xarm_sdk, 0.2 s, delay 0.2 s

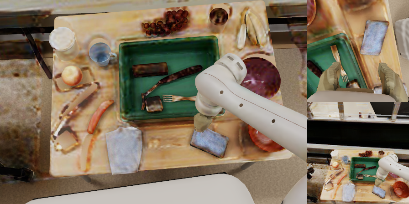R 444 -211 115, 0 -1 -100, -92 39 0, 93. Camera 134 -12 1250, 31 -4 -95, -13 -99 0
arm.set_servo_cartesian([444.2, -210.5, 114.9, -179.8, -0.2, -112.8])
arm.set_gripper_position(508)

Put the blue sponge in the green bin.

arm.set_servo_cartesian([418.3, -217.3, 111.9, -179.8, -0.2, -115.0])
arm.set_gripper_position(512)
